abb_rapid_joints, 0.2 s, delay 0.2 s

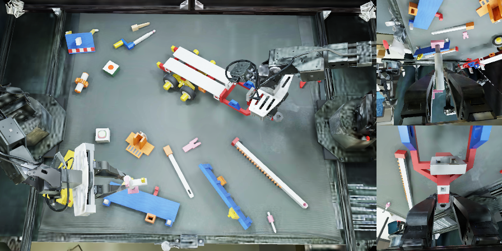R joints -8 -8 33 5 74 27, 12 -217 118, -10 -15 -98, 81 -59 0, 19. L joints -54 -14 36 51 53 89, -198 151 190, 7 -71 -70, 99 15 -4, 15. Camera -362 5 993, 35 0 -93, 1 -100 0
T_ROB_R: MoveAbsJ [-8.3,-8.5,32.6,5.4,74.4,26.5], vmax, fine, tool0;
T_ROB_R: g_MoveTo 18.9;
T_ROB_L: MoveAbsJ [-54.0,-13.8,35.6,51.2,53.1,89.1], vmax, fine, tool0;
T_ROB_L: g_MoveTo 14.6;

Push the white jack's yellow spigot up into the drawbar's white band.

T_ROB_R: g_MoveTo 0.0;
T_ROB_L: MoveAbsJ [-45.7,-9.9,28.7,49.6,52.3,92.1], vmax, fine, tool0;
T_ROB_L: g_MoveTo 0.0;
